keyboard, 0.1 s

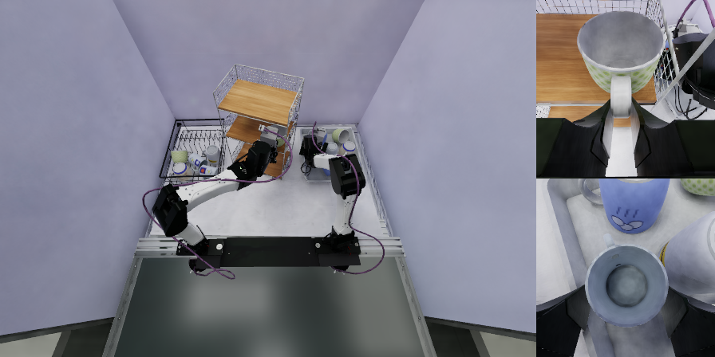R 247 908 700, 29 52 80, 94 -1 -34, 80. L 14 669 541, 35 21 92, 94 0 -35, 17. Camera 956, -1 87 50, 100 1 0

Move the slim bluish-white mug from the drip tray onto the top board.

R> x1 L> f4 x17
